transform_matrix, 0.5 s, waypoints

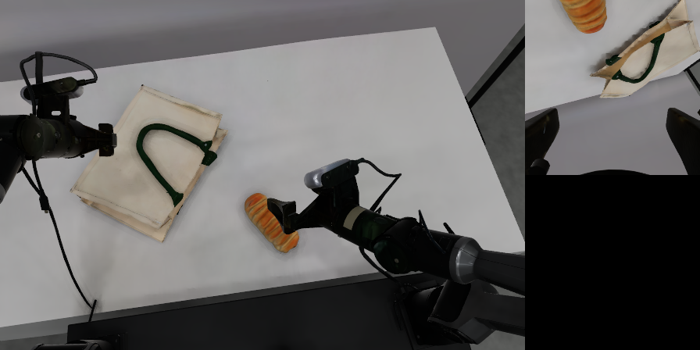R 226 -85 217, 62 53 -58, -36 85 38, 99. L 369 274 256, 45 -7 -89, 13 99 -1, 76. Camera -13 10 880, 40 -6 -92, -14 -99 0
right matrix: -0.696 -0.363 0.619 0.226 0.025 0.850 0.527 -0.085 -0.718 0.382 -0.582 0.217; gripper: 0.099
left matrix: -0.881 0.135 0.454 0.369 0.114 0.991 -0.073 0.274 -0.459 -0.013 -0.888 0.256; gripper: 0.076

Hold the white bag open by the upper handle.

right matrix: -0.661 -0.362 0.657 0.227 -0.074 0.903 0.424 -0.065 -0.747 0.232 -0.623 0.145
left matrix: -0.907 0.185 0.378 0.421 0.168 0.983 -0.078 0.253 -0.386 -0.007 -0.922 0.194; gripper: 0.075
